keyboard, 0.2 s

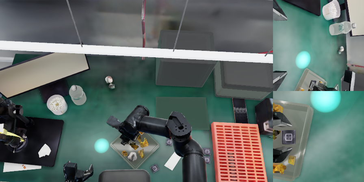R -30 1354 326, -5 100 4, 57 0 82, 50. L -263 1280 184, 12 61 79, 99 0 -15, 107. Camera 1383, 1 91 42, 100 -2 0

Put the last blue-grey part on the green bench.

R> d1 f9
